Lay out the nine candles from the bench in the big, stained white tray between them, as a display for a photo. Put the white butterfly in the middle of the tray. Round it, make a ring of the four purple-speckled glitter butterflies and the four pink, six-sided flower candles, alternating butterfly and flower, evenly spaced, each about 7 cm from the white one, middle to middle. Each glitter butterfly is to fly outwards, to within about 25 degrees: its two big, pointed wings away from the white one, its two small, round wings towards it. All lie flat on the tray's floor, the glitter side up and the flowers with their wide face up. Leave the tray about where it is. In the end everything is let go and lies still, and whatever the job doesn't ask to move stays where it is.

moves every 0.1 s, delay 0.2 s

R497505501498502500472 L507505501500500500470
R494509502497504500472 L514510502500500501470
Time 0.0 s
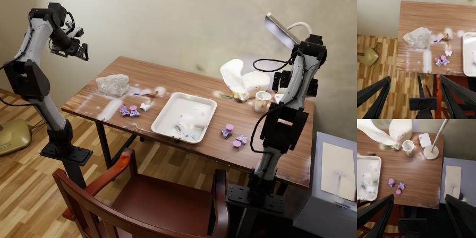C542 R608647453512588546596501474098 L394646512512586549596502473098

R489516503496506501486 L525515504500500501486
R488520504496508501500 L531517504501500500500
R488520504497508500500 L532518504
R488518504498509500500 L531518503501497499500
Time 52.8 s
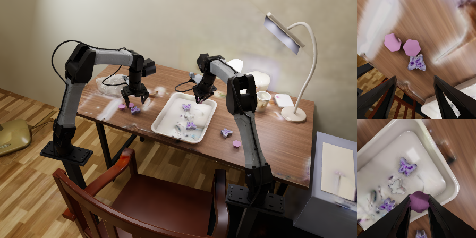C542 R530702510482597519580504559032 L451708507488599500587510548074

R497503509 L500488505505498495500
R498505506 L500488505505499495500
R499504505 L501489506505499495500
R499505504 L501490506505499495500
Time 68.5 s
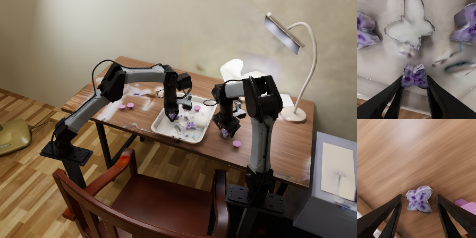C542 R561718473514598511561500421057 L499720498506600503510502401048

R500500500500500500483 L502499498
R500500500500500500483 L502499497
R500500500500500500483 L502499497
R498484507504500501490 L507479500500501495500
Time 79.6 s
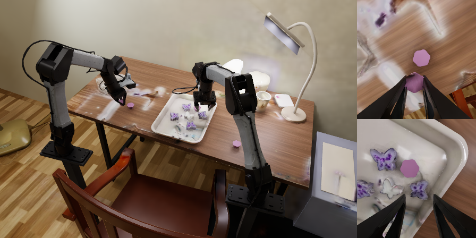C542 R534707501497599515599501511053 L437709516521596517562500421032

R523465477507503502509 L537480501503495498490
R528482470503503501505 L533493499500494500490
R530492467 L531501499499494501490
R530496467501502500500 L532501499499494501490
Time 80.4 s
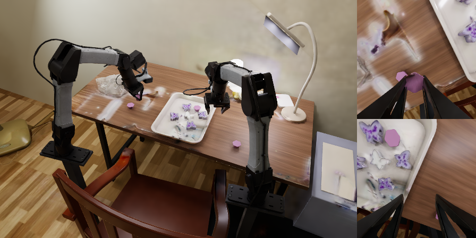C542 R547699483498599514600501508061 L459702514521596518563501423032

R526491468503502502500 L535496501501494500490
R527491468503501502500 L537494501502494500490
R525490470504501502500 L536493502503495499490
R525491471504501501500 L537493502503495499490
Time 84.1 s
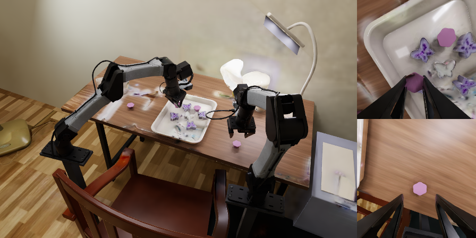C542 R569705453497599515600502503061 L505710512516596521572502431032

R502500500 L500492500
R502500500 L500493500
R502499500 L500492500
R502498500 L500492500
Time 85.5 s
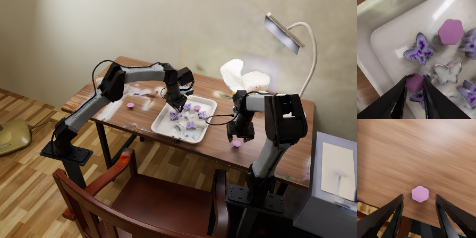C542 R569712453497598517600503500061 L506716511516597521572503431032

R503512499 L500500499
R503511500 L501501499
R503510499 L500503498
R503507499 L499503498
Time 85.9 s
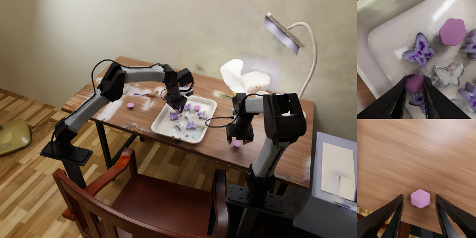C542 R569716453497598518600503500061 L507718511517596522572503431032

R503503499 L498502499
R502500500499500499500 L497502501
R502500501 L497501501
R502500501 L497501501
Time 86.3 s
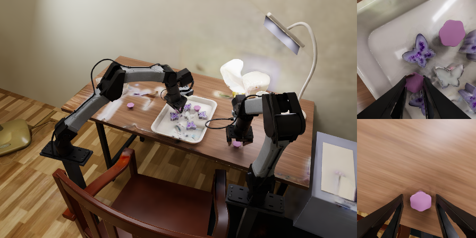C542 R569718453497599517600503500061 L507718511518596522572502431032

R502499501 L497501501
R502499501 L497501501
R502499501 L497502501
R502499501 L498501500
R502499501 L498501499
R502499501 L498501499
R502499501 L498501500
R502499502 L498501500
R502498503 L498501500
R501498503 L498501499
R501497503 L498501499
R501497503 L498501499
R501497503501500499462 L498501499499500501519
R501497504501500499462 L499501499499500501519
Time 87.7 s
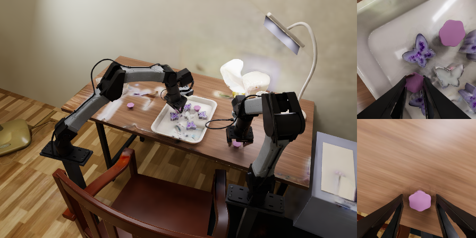C542 R569718452498599516600502500061 L507718511518596522572502431032

R500497504501500500482 L499501499499500501512
R500497504501500500492
R500497504501500500492
R500497504501500500492
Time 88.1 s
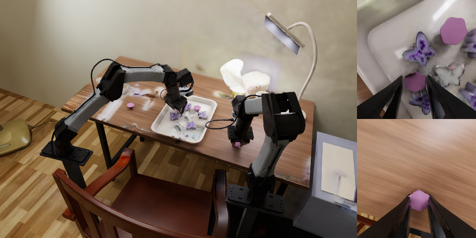C542 R569718452498599516600502500032 L507718511517596522572503431049

R499482511505500500490 L505479503501500496500
R498466518509500501490 L511458506503500492500
R496452520510501501490 L511441506504501492500
R495443517510502501490 L508433505503501493500
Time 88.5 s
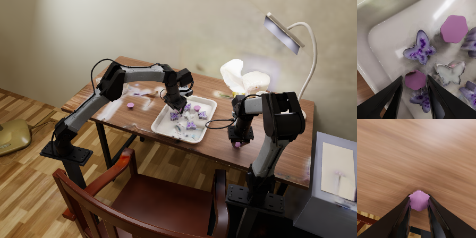C542 R570717452498599515600502500032 L506716510517596521572503431049

R489447519508505501490 L496441507503504493500
R483454522507509500490 L488460510502507494500
R478471523505510500490 L469490508499509500513
R478489520502511500490 L461497508500510500513
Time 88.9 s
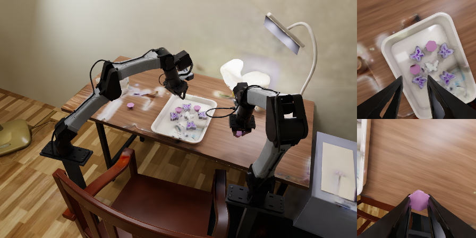C542 R568702456499598519600502497032 L507695512524594525572501430049

R481500516499512500490 L458498505500511500506
R480501515499512500490 L458499502500512500500
R480498517501511501490 L460501501500512499500
R479498518501511500490 L459504501499512500500
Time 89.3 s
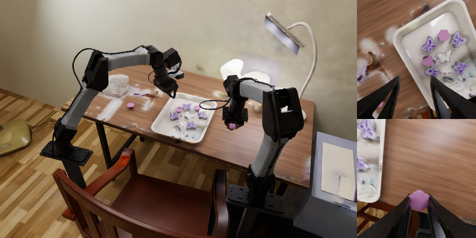C542 R562699461501598518599501489032 L494695515524594523567502426062

R479498518501511500490 L459504501499512499500
R478499518501511500490 L460502502500513498500
R479499518501511500490 L461501501500513498500
R478497519502511500490 L461499502500513497500
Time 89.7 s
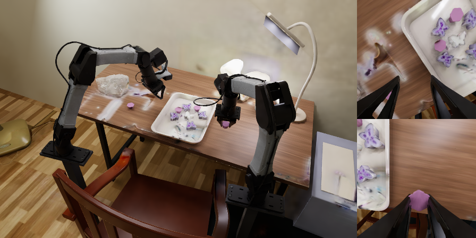C542 R557701465503599516598500481032 L481697515524595521561502421062

R477496520503511500490 L462498502501513496500
R477494520503510500490 L464497502501513496500
R477494520503510500490 L464497502501514495500
R477495521503510500490 L464498502501514495500
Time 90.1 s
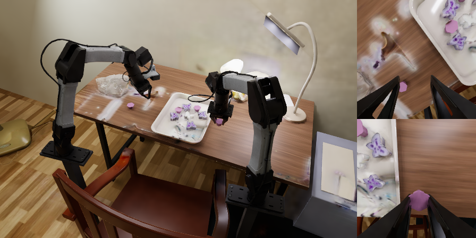C542 R550702471506599515595499470032 L465698517526595519553502415062

R478496520503510500490 L466499502501514495500
R475496522503511501490 L472503501501515495500
R471496525503512501490 L477507500501516494500
R469496526504513500490 L487510498501513495500
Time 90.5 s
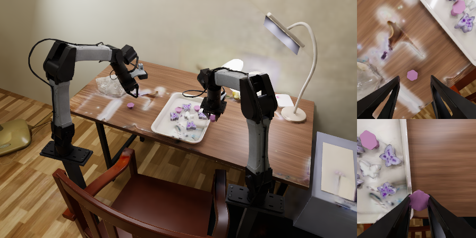C542 R543701477507599514592499462032 L451698518530594516546501411062

R471498523504512500490 L497510496500510496500
R477498518503511500490 L503506495500507496500
R481500515503511500490 L504506496500505496500
R484503513503510500490 L503506496499503497500
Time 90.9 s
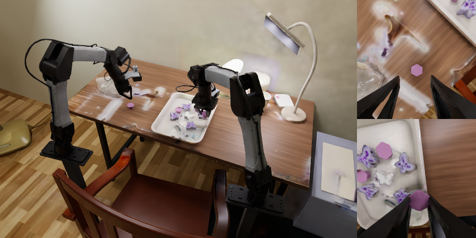C542 R535702484509599514588499452032 L446701519533593514537501407062

R486505510503509500490 L502506496499502497500
R490506506502506500490 L502506497499502497500
R493505504502504500490 L502508496499502498500
R494505503503502500490 L502508497499502498500
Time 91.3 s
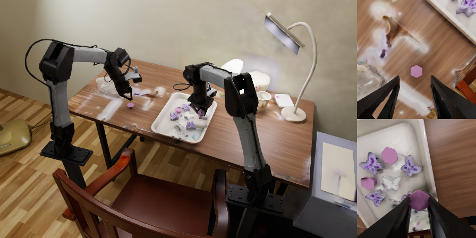C542 R531704488510599514583499444032 L446702518534593514535501406062

R495504502 L502508497499502498500
R496507500 L502509496
R498510498499500500490 L503511496499501499500
R499510496 L503510496
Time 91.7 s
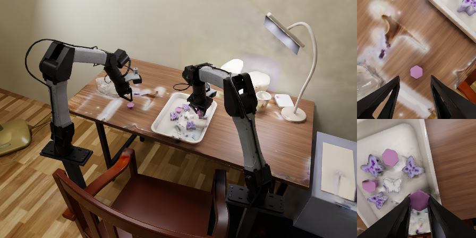C542 R531705489509598515582501442032 L446704519535593515535502406062

R498509496 L502508496
R499508496 L501507497
R498508496 L501507497
R498508496 L501506497
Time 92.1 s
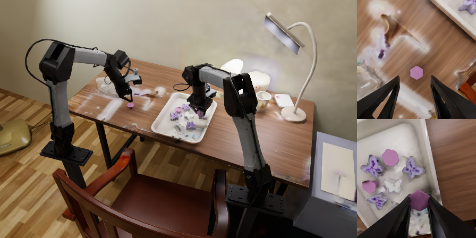C542 R530705489509598515582501442032 L446705519535592515535502406062

R498508496 L501506497
R498508497 L501506497
R498508496 L502506497
R498507497 L501507497
R498506497 L501506497
R498505497 L502505497
R498506497 L502504498
R498506497 L502504498
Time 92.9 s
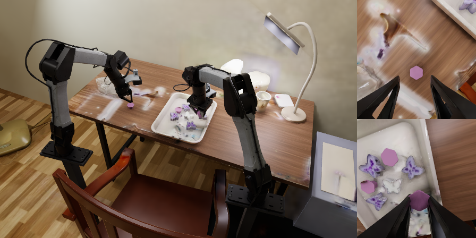C542 R531706489509598515582501442032 L446705518535592515535502406062

R498506497 L502504498
R498505497 L502504498
R498505497 L502504498
R498504497 L502504498
R498504498 L501504497
R498504497 L501504498
R498503498 L501503498
R498503498 L501503499
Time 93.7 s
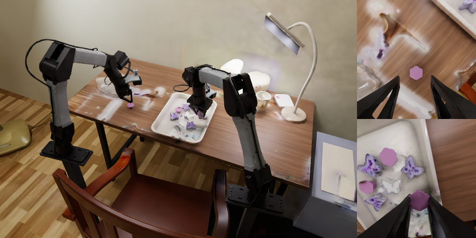C542 R531706489510598515582501442032 L446706518535592515535502406062

R497502499 L501503499
R498502498 L501503499
R498502499 L501503499
R498502498 L501503499
R497502499 L501503499
R498502499 L501502499
R497501499
R497501499
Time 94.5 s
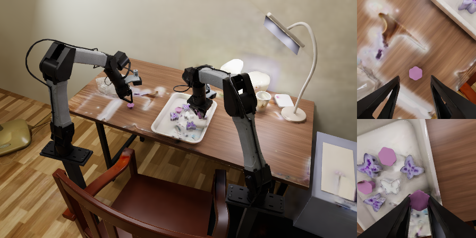C542 R531707489510598514582500442032 L446706518536592514535501406062

R498501499
R499508499 L500508499
R500514499 L501516498500501500500
R502519497 L500522496499502501500
R503518497 L499522494498502501500
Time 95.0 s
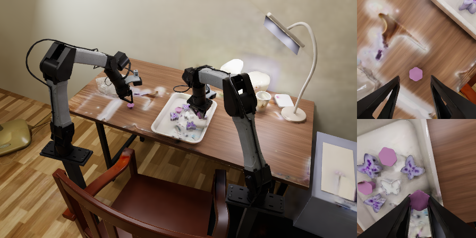C542 R531708489509598515582501442032 L447707518536592515535501406062

R503512498 L500514496
R502511499 L501511497
R501511500 L502510499
R501512499 L501511498
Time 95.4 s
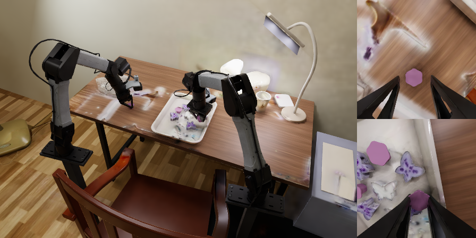C542 R531713488510598515582501442032 L446713517536592513534500406062

R501511498 L500511498
R500510499 L500510498
R500509499 L501509499
R500507499 L501507498
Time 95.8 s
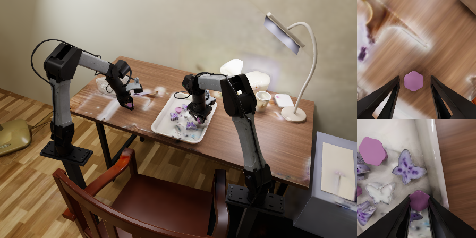C542 R531716488510598515582501442032 L447717517536592513534500406062

R500503498 L500502499
R498500499 L500499500
L500498500
L500498500
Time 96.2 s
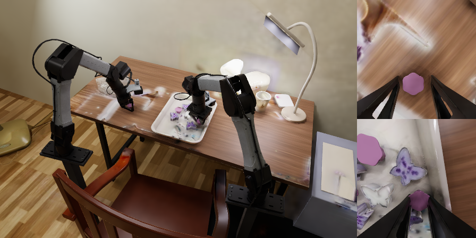C542 R531717488510598515582501442032 L447719517536592513534500406062

L500498501
L500498501
L500498501
L500498501
R499499501 L500498501
R499499501 L500498501
R499499501 L500498501
R499499501 L500498502
R499499501 L501498502
R499499501 L501498502
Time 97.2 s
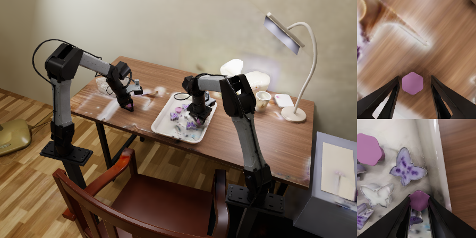C542 R531717488510598515582500442032 L446719517536593512533500406062

R498499501 L501497502
R498499501501500500519 L501498502501499500462
R499499501500500500519 L501497502501499500462
R499499501500500500512 L501497502501499500482
R498498502 L501497502501499500493
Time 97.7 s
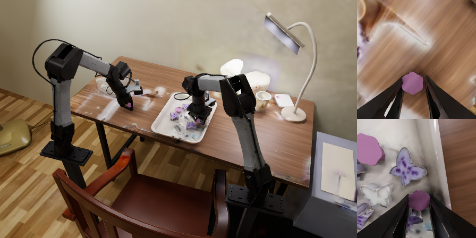C542 R531717488510598514582500442043 L446719517536593512533500406037

R498496503 L501497502501499500493
R498495503 L501497502501499500493
R495477508505500503500 L504480508504499498490
R493459513508500504500 L508462514507499496490
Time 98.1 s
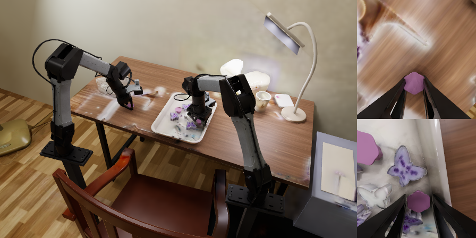C542 R531718488510599514582500442049 L446719517536593512533500406032

R494444511508499504500 L512447512508502495490
R496435508507499504500 L514437508508504495490
R506429503507497503500 L528438495508512494490
R515427502507495504500 L541444486507519494490
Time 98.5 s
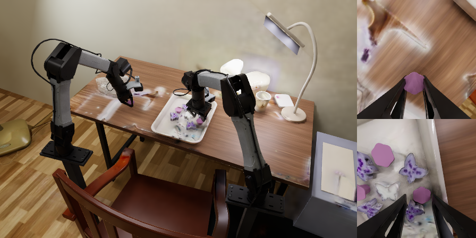C542 R530712490509598515582501442049 L447715517535593512533499406032

R524442497506493503520 L546464479505522495490
R530458496505493503520 L544479479503520496490
R534472491502492501510 L540494478501518499490
R526485488499493499500 L526501485500512500490
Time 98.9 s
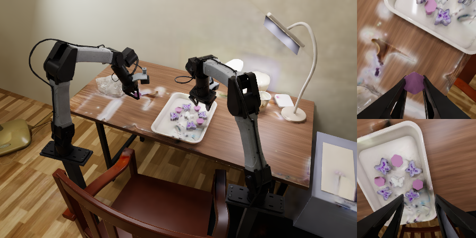C542 R534693489507598518584504446064 L459698512540591508515502401032

R526495485498493499500 L526503485500512500490
R529500484498492499500 L530501484500513500490
R535500483498492499500 L538501479500516500490
R537497485500492500500 L540502476499518500490
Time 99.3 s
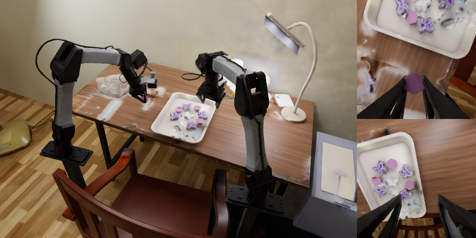C542 R542690487506598517587503450069 L468699506540592501500501400032

R536496485500491500500 L539501478499518499490
R535497484500491500500 L539500479500517499490
R534496485500490500500 L540499479501517498490
R533496485501490500500 L541497479501517498490
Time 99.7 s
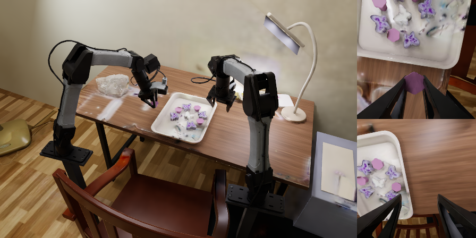C542 R553691483506599514589501455069 L481701498537592492481499402032

R533495486502490500500 L541497479500518498490
R533495485502490500500 L542497480501518497490
R532495485501490501500 L541498480501518497490
R529496486501491501500 L537498481501516497490
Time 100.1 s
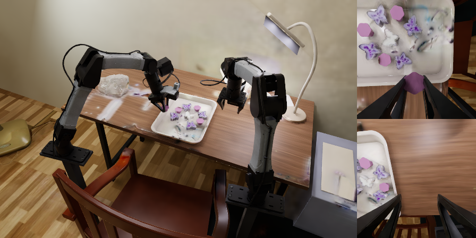C542 R564691480505599514592501461069 L494702491535592484463498407032

R520497489502492501500 L528498487500512497490
R516497490502492501500 L523501490500513497490
R513497490501492500500 L520503491500513498490
R514496490501492500500 L519506491500514498490
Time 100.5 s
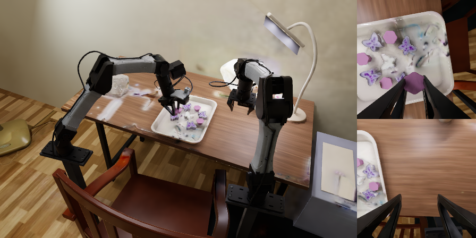C542 R573691478504599515594501467069 L504702485533592479449499414032

R510497491502494500500 L515505491500512498490
R506497492502495501500 L510506494501508497490
R503497493502497501500 L506505497501505497490
R502497494 L503507498500503498490
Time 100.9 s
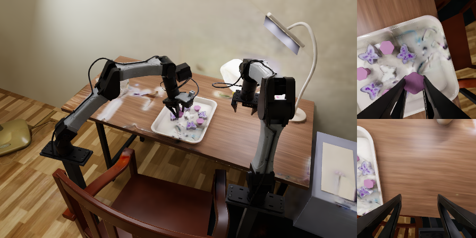C542 R577691477503599515596501473069 L509704483530592475439498421032

R502497494 L500509499500501500490
R502497494501500500500 L499510501
R502497494 L498509503500499501490
R502497494 L498507503
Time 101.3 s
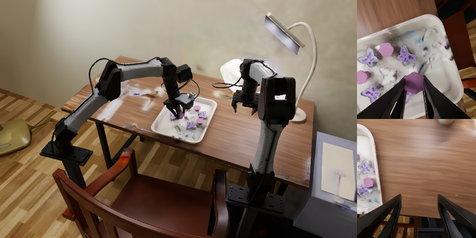C542 R577691477503599515597501474069 L510706483531592475437500422032

R502497494 L498506503
R502497494 L498505503
R502497494 L498506502
R502497494 L498505502
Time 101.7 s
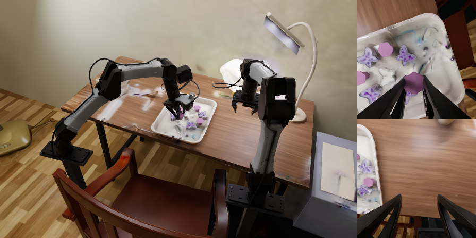C542 R577691477503599515597501474069 L510706483531592475437500422032

R502497495 L498505502
R502498497 L499503503
R502500498 L499504502
R501501498 L499503502
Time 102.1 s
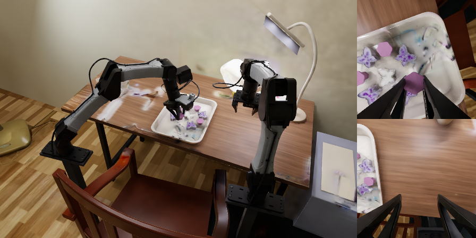C542 R577690476503599516597501474069 L509707483530592475437499422032

R501501498 L499503503
L499503503
L499503503
L499503503
L499503503
L499503502
L499503502
L499503502
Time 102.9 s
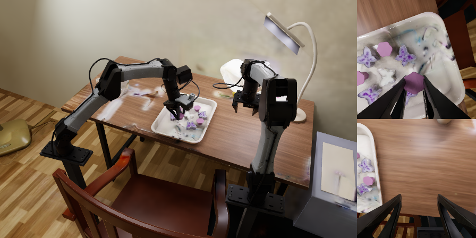C542 R577690475503599516597501474069 L509707483530592475437499422032

L499503502
L498510504
L497517507
L495521507
L494520508
L495514508
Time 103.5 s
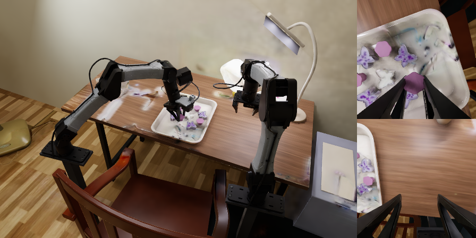C542 R577690475503599516597501474069 L510710483531592475437500422032

L496513507
L497513505
L496514504
L496513503
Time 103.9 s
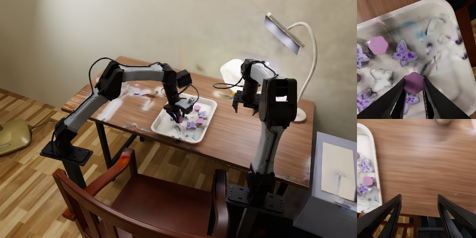C542 R577690475503599516597501474069 L509714484531592475437500422032

L497512504
L497513503
L497509501
L498504500
